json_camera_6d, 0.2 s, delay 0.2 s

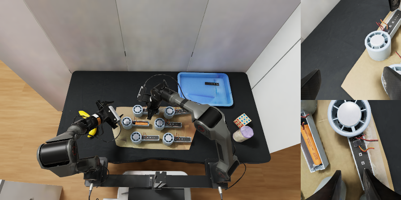R 3 58 1011, -17 44 88, 28 -83 47, 25. L -179 50 960, 53 -31 79, 58 81 -6, 78. Camera 1013, 0 -46 -89
{"right": {"position": [0.003, 0.058, 1.011], "rotation": [-0.944, -0.329, -0.015, 0.283, -0.834, 0.473], "gripper": 0.025}, "left": {"position": [-0.179, 0.050, 0.960], "rotation": [0.623, -0.488, -0.612, 0.576, 0.815, -0.064], "gripper": 0.078}}

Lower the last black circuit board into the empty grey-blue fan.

{"right": {"position": [0.050, 0.028, 1.020], "rotation": [-0.890, -0.451, 0.070, 0.432, -0.782, 0.449], "gripper": 0.024}, "left": {"position": [-0.159, 0.072, 0.973], "rotation": [0.592, -0.479, -0.649, 0.472, 0.858, -0.203], "gripper": 0.077}}
